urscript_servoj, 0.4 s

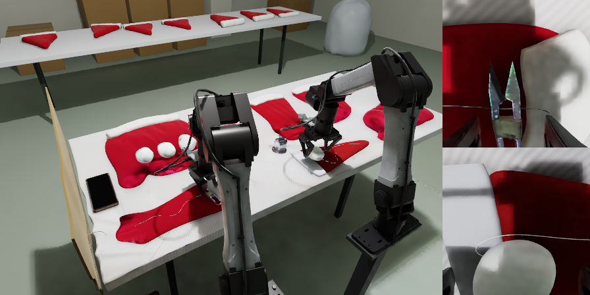R joints -13 108 72 -50 -1 -7, 339 -307 47, 6 0 -100, -11 -99 0, 91. L joints -18 119 86 -56 0 -26, 372 114 40, 2 0 -100, 15 -99 0, 48. Camera -230 419 659, 71 -41 -57, -50 -86 0
servoj([-0.2287, 1.8803, 1.2491, -0.8784, -0.0106, -0.1189]) # right
rq_move(18) # right
servoj([-0.3074, 2.0795, 1.5000, -0.9783, -0.0049, -0.4517]) # left
rq_move(130) # left

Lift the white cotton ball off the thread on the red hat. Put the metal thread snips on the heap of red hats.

servoj([-0.2266, 1.8827, 1.2350, -0.8793, -0.0085, -0.1256]) # right
rq_move(133) # right
servoj([-0.3074, 2.0767, 1.4550, -0.9729, -0.0074, -0.4517]) # left
rq_move(218) # left
